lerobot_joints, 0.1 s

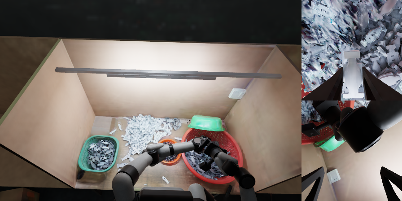R joints 49 67 125 -142 25 -41 -84, 277 -264 418, 77 1 -64, 33 85 41, 89. L joints -44 -28 -69 -68 -24 63 -70, 355 -300 131, -7 -25 -97, -96 27 0, 30. Camera -91 66 1234, 63 -1 -77, 1 -100 2
{"right_j1.pos": 48.7, "right_j2.pos": 67.0, "right_j3.pos": 125.4, "right_j4.pos": -142.4, "right_j5.pos": 25.0, "right_j6.pos": -41.3, "right_j7.pos": -84.0, "right_grip.pos": 99, "left_j1.pos": -43.6, "left_j2.pos": -27.7, "left_j3.pos": -68.8, "left_j4.pos": -68.0, "left_j5.pos": -24.1, "left_j6.pos": 63.4, "left_j7.pos": -70.2, "left_grip.pos": 33}

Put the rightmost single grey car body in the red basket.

{"right_j1.pos": 48.7, "right_j2.pos": 67.0, "right_j3.pos": 125.4, "right_j4.pos": -142.4, "right_j5.pos": 25.0, "right_j6.pos": -41.3, "right_j7.pos": -84.0, "right_grip.pos": 99, "left_j1.pos": -39.8, "left_j2.pos": -30.7, "left_j3.pos": -69.7, "left_j4.pos": -62.4, "left_j5.pos": -25.5, "left_j6.pos": 60.4, "left_j7.pos": -67.2, "left_grip.pos": 0}
